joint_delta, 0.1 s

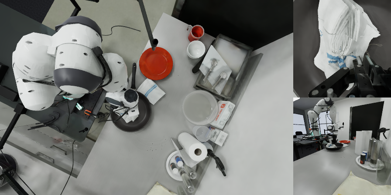R joints 41 44 -20 -148 13 182 12, 360 30 52, -2 -27 -96, 0 96 -27, 11. Camera 454 127 1080, -2 3 -100, 89 46 0

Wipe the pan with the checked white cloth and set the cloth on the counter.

R502513506526506494511490
